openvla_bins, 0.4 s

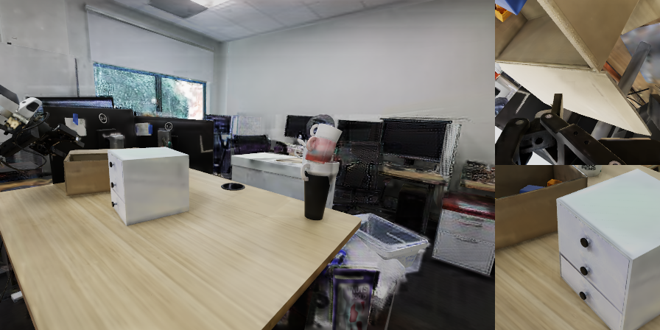R -643 -51 887, 39 48 79, -89 43 18, 83. Camera 277, 5 -98 -21

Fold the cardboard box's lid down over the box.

137 121 137 128 134 134 240
